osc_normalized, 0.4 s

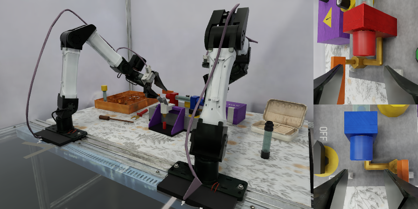R 390 -162 135, 11 81 -58, 99 -13 0, 46. L 406 80 130, 30 -86 -41, -69 10 -72, 53. Camera -482 -471 350, 81 53 -26, 55 -84 -1

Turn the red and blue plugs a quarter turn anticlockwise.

[0.003, 0.025, -0.017, 0.000, 0.000, 0.000, 0.00, 0.015, -0.026, -0.006, 0.000, 0.000, 0.000, -0.20]
